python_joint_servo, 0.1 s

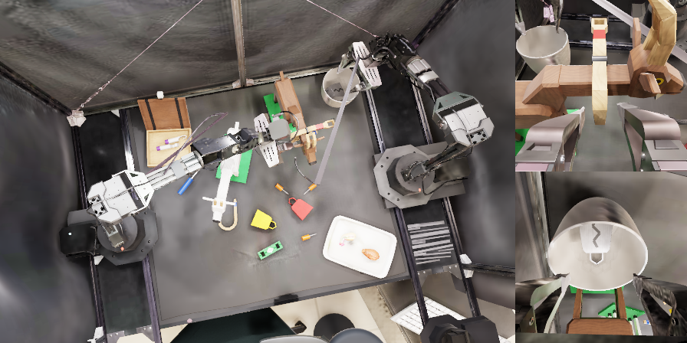R joints -79 3 21 26 68 81, 327 -315 138, -9 41 -91, -99 -17 2, 71. L joints 20 17 5 -31 20 36, 166 -98 196, 7 -77 -63, -100 -9 0, 33. Camera -89 61 1346, 15 -4 -99, -19 -98 1
right.servo_j([-1.382, 0.057, 0.372, 0.460, 1.188, 1.414])
right.gripper.move(0.071)
left.servo_j([0.353, 0.292, 0.082, -0.538, 0.341, 0.633])
left.gripper.move(0.033)

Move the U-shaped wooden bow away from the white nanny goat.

right.servo_j([-1.380, 0.044, 0.359, 0.459, 1.189, 1.419])
right.gripper.move(0.072)
left.servo_j([0.353, 0.292, 0.082, -0.538, 0.342, 0.633])
left.gripper.move(0.034)
